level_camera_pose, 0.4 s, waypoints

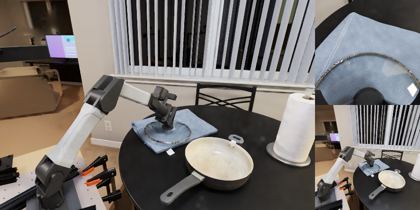R 53 494 873, 47 65 59, 78 0 -62, 48. Camera 563, 0 40 92, 100 1 0
R513624468547565559578500438048

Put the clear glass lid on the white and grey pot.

R514615469549561562578500438005
